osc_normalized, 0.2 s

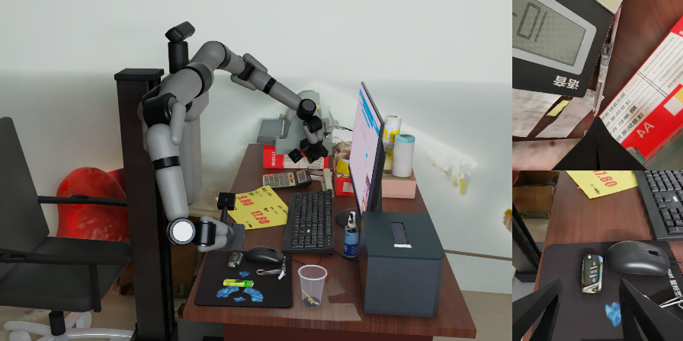R 183 -355 118, 7 88 -47, 100 -8 0, 47. L 399 438 64, -8 53 -84, -60 65 47, 0. Camera 381 -1758 823, -9 94 -34, 100 9 0

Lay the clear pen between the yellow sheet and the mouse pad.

[0.000, 0.000, 0.000, 0.000, 0.000, 0.000, -0.07, -0.006, 0.007, -0.014, -0.005, 0.000, 0.004, 1.00]
